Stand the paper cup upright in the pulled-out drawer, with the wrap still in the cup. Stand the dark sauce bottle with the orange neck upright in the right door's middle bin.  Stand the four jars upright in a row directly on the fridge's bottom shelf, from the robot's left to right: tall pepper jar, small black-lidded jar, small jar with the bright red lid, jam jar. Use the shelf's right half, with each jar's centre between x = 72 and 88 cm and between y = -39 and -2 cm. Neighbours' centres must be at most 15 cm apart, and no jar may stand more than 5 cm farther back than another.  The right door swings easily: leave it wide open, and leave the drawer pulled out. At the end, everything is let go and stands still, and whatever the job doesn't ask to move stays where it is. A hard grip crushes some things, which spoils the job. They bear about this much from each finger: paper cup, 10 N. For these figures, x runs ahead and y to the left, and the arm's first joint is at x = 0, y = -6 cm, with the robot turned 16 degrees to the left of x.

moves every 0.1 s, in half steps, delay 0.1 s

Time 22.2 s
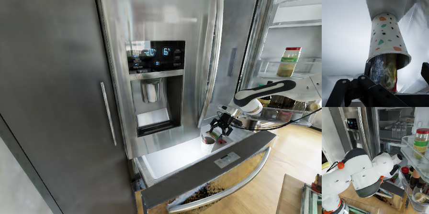C525 R585642427441576473542500409079e681535357

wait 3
R502482499501504497500
R504464498502510495500
R511440499503524492500
R516422497501538488500
R528416489499554485500
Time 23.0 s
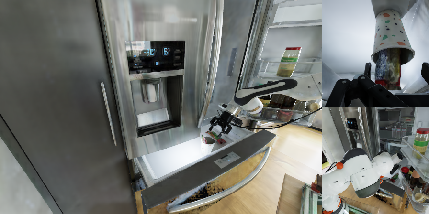C525 R585636430439576478535501406079e682532354

R535418481497566481500
R540424476497572479500
R544430472496576478500
R553436467496578478500
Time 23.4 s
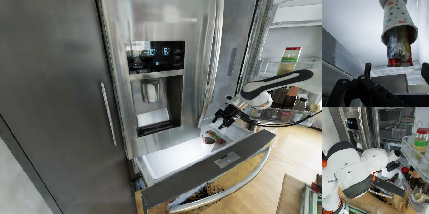C525 R588622433436577499503500400079e683520342

R563440465496580478500
R581446461496580478500
R593452459495580480500
R614460455494582483500
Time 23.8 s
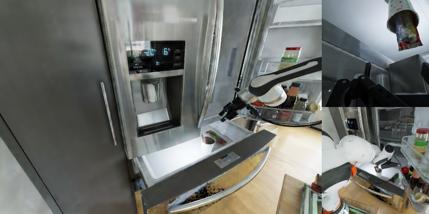C525 R595607432443579522465500406079e679506324

R627464454496582487500
R638468450496582491500
R643468450497582495500
R643464450499582498500
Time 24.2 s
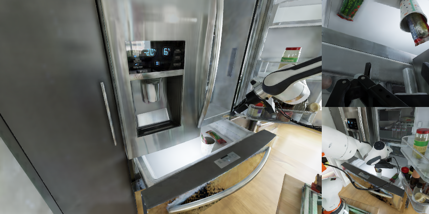C525 R614596429458580542431502428079e672497303

R640460449501580502500
R637458449502578504500
R634454446504578505500
R632450447505578506500
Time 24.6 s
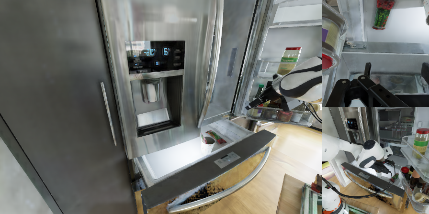C525 R636586425478579558408503461079e663494284

R631450449507578505500
R631454458511576504500
R632458469514576502500
R632464482518574500500
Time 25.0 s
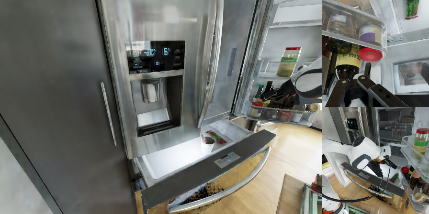C525 R657573422500574568400502498079e650494271

R631470494521574498500
R625478506522570496500
R620488517524566495500
R603500523520556495500
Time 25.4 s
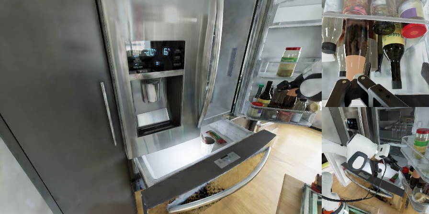C525 R676562423528562573406502534079e632494273

R589508528516546497500
R565514524511534499500
R548516517507524501500
R529522508504516503500
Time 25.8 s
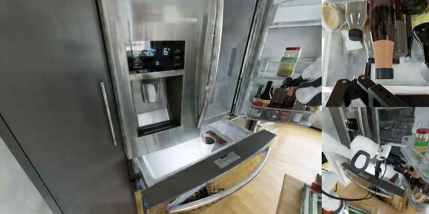C525 R687559427544554572414502551079e618494283

R517524503502508504500
R509528500500506504500
R506530499498504505500
R505530497498504505500
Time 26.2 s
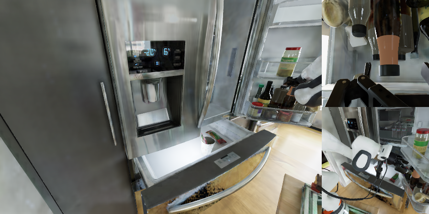C525 R689558428546553571416501553079e615495287

R505530497498504505500
R505528497
R504522498
R501514497
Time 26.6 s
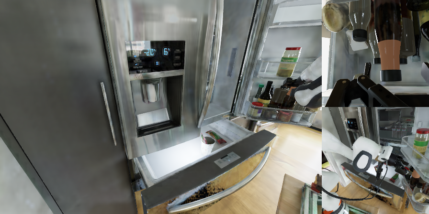C525 R689561428546554570416500555079e616494288

R499506498
R498502496
R498500496
R498498496
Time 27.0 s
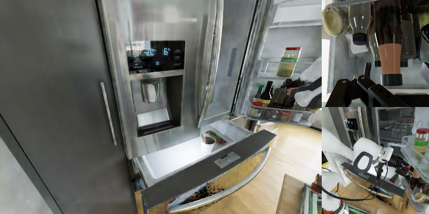C525 R689562428546555570416499555079e616494289

R498498496
R498498496
R498498496
R498498496
R498498496
R498498496
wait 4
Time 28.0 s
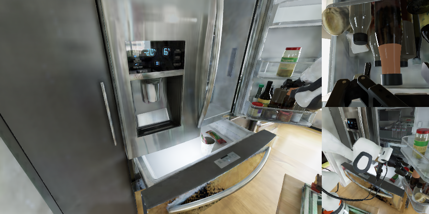C525 R689562427546554570416500555079e616494288

hold
hold
R508508512500500500487
R515516522500500500487
R525526532500500500490
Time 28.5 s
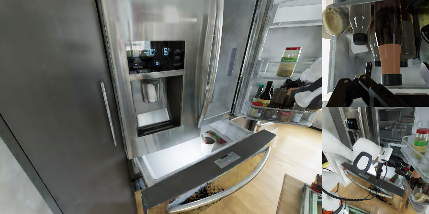C525 R689563427546554570416500555066e615494290

R532530542
R536532551
R538528559
R533524559
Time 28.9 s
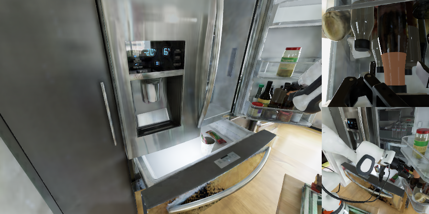C525 R693568431548554569417502556066e615494298

R532518556
R521506543
R514498533
R508490525
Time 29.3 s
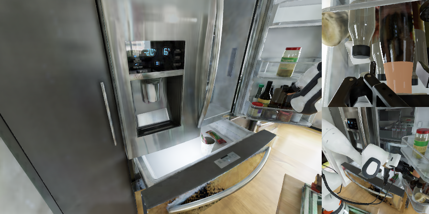C525 R696572435547555569417502555066e618494306

R506488522
R506488517
R508490516
R507492514
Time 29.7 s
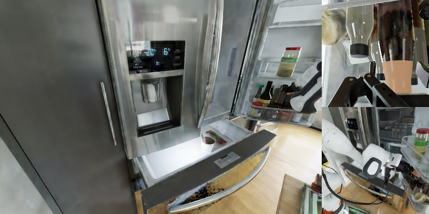C525 R696571436547555570416501555066e619494307

R505496511
R503498505
hold
hold
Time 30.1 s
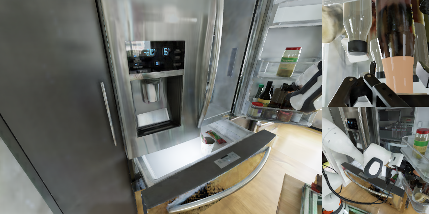C525 R697570438546554570417499555066e620493307

hold
hold
hold
R499500498499500498460
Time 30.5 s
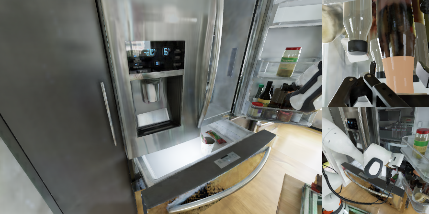C525 R697570438546554570416499555066e621493307

R499500498499500498460
R499500498500500500460
R499500498500500500460
R500500496500500500460
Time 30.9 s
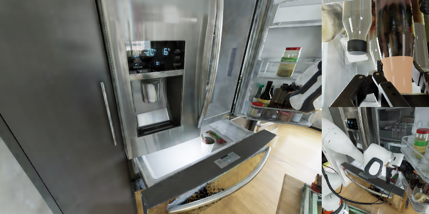C525 R697570438546554570416500555047e621493307

R500500496500500500460
R502496490505502497460
R502490486511504495490
R502486477521512492490
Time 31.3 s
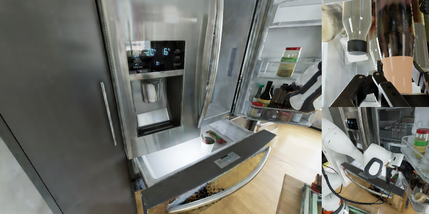C525 R697570438546553571416499555047e619494308

R502480468526518490490
R499482456536532487490
R493482445544544485490
R491480440551550486490
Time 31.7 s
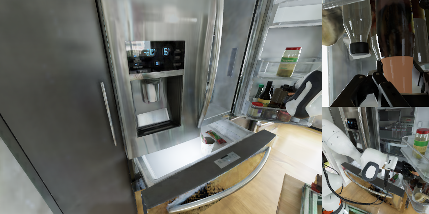C525 R696569434554541574422490562047e607500312

R492476433555552484490
R493462435548544485490
R495446440542536486490
R491430431527528491490
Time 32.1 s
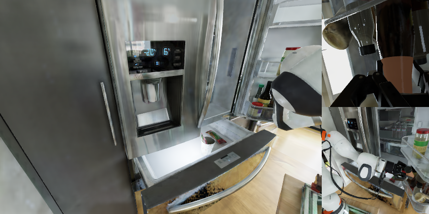C525 R693568426570523567436478574047e584516313

R483422419516524497490
R468426407508522503490
R460438395504520507490
R462448409503516505490
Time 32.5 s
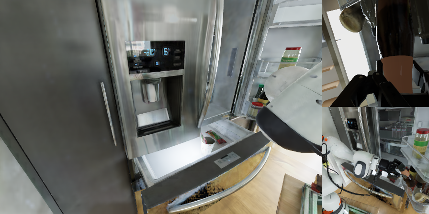C525 R691561415577522560445474580047e573528301

R470454425504514503490
R487462451504510498490
R499468470503508496490
R506474484504506498490
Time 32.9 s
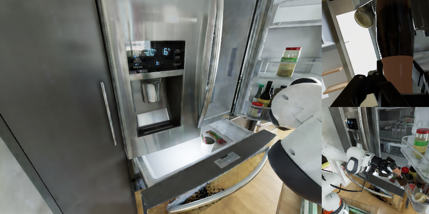C525 R687558407579524557449474582047e569535286

R505478491504506498490
R502480495
R501480497
R499480498
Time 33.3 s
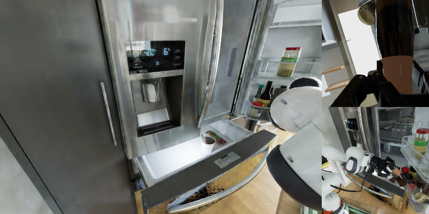C525 R688557406580523556450474583047e568537285

R498486501
R497492504
R495496504
R498500505
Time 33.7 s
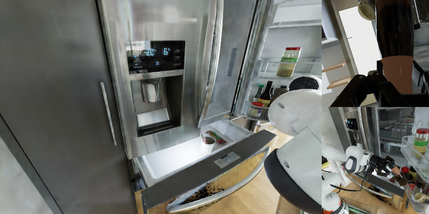C525 R688554406580522555451473583047e567538285

R499502503
hold
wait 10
R509486496497500504490
R518470491495500504490
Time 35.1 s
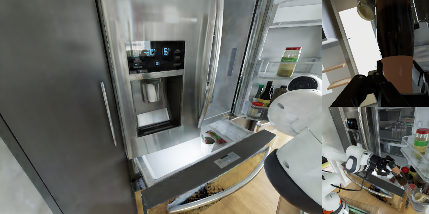C525 R688554406580522555451472583047e568538285

R531438482488500508490
R540416478483500511490
R541382475480498510490
R540358476481496507490
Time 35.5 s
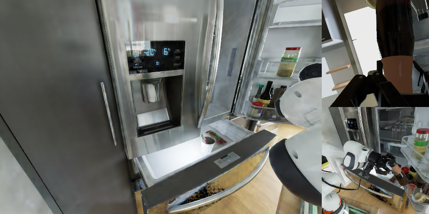C525 R695543401581528551455473585047e570534283

R525334483488492497490
R511322490492488488490
R498316496496486482490
R493316499498486479490
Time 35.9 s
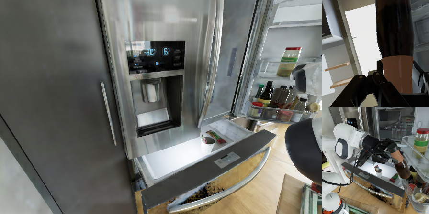C525 R699516397580527553452476584047e574528280

R499330521501478475490
R505344542503468474490
R521402583505454473490
R534452619507442472490
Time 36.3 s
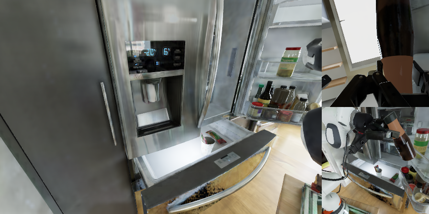C525 R698491397577513563441479578047e583520277

R538504637504442476490
R537534644501444479490
R526556632497454481490
R514562616496460482490
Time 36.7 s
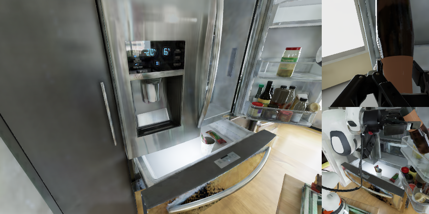C525 R706493412560505580422483560047e607502274

R509552609489470486490
R505540606481474489490
R503528603471480496490
R503524603463482502490
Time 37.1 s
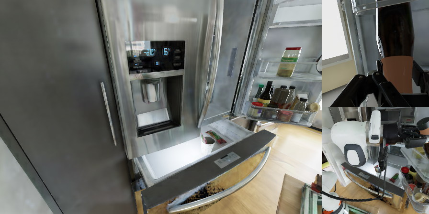C525 R710504424551511585415489552047e626493278

R501530593451484508490
R498536583444482512490
R494534570444484512490
R492532562450486511490
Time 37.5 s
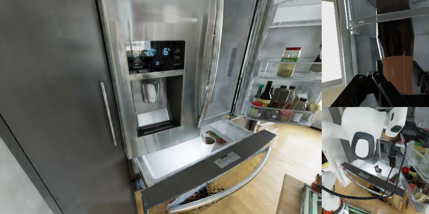C525 R713511433544538581413494550047e633491282

R491528554461490506490
R490528547470490503490
R488528539481492498490
R484528532489492496490
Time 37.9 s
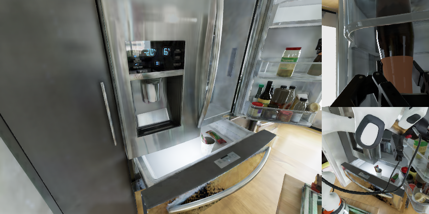C525 R714516437540553575413497549047e637491286

R484518526493492495490
R481508520495492494490
R480500519495492494490
R479500517496492495490
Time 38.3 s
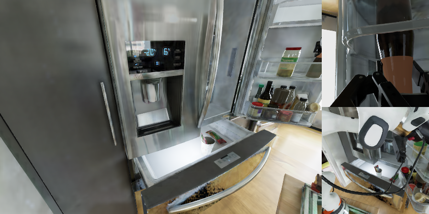C525 R715518438540554574413497549047e638490288

R477500518496494495490
R477500518496494495490
R481500516497494495490
R488500512
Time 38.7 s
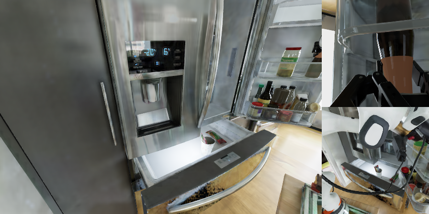C525 R713518439539555574412499547047e638490288

R496500506
hold
hold
hold
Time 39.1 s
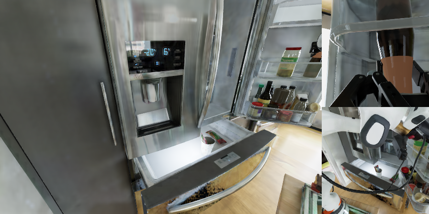C525 R712518440539555574411500546047e638490288

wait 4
R499500498500500500529
R499500498500500500529
R499500498500500500529
R498504496500500500522
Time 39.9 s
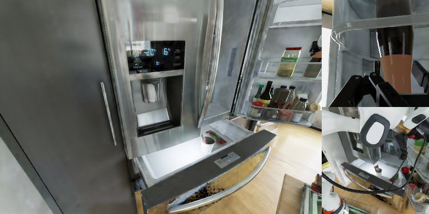C525 R712517440539554575411500546063e638490288

R491506482498500501512
R484502468
R474496442
R463492420
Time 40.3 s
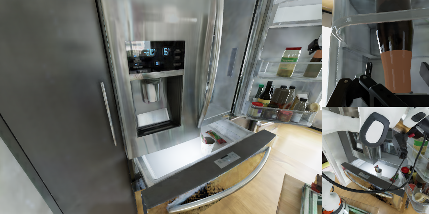C525 R712516440539553575411500546075e638490287

R450500402495500503500
R440506391491500504500
R419530379486502509500
R398548374481502511500
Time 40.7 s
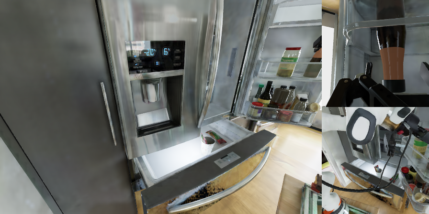C525 R706512427538555574411501546075e633493275

R386592389479506512500
R383626406479508512500
R399664438483510511500
R418686464485512510500
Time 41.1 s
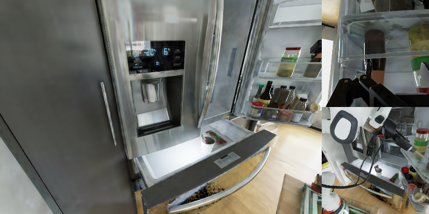C525 R689525416535563569411500545075e626498264

R437694484488514508500
R445692498489514505500
R456688515493510504500
R464684531495506503500
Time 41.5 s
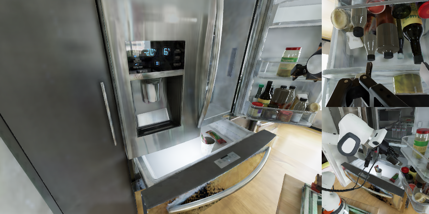C525 R679549416534569564412500547075e623499264

R484672554501496502500
R498662574503488501500
R512638579504486503500
R514618578504486503500
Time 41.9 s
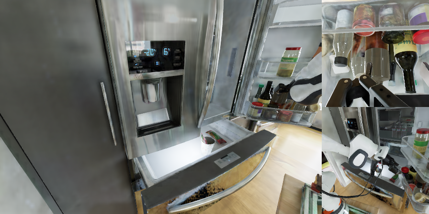C525 R674574424531568566409502541075e624494280

R513588563504490503500
R510560553504492503500
R509534536
R508516521
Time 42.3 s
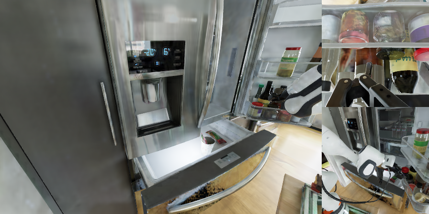C525 R675585432527567569407501535075e630491296

R507508510
R506504504
R506504499
R506504499
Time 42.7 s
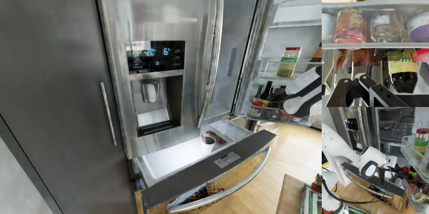C525 R675586433526567569406500535075e631491299

R506504499
R504504498
R502504499
hold
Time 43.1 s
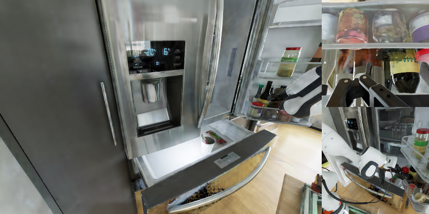C525 R676586433527567569407501535075e631491299

hold
hold
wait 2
R503508510
R507518519
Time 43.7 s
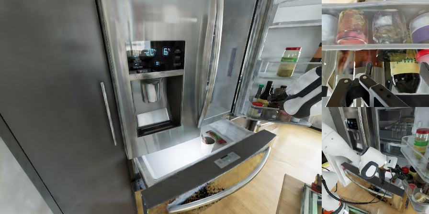C525 R676586433527567569407500536075e631491300

R512528530
R516534537
R518536542
R519534544
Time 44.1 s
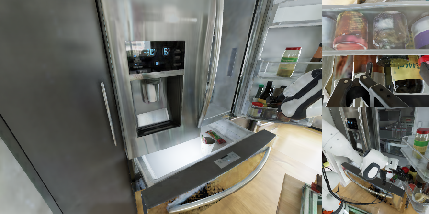C525 R677591437527567569407500536075e631491307

R518530542
R517524539
R513512527
R510502515
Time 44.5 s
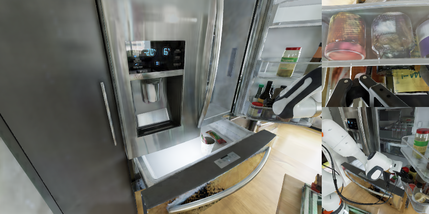C525 R678596442527567569407499536075e634492315

R508498507
R505498502
R504500500
R504500500
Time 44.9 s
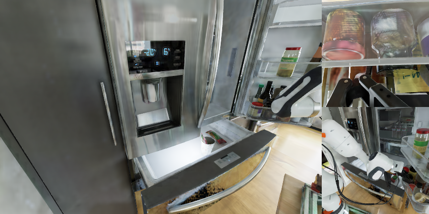C525 R679596443526567570407499536075e636493316

hold
hold
hold
hold
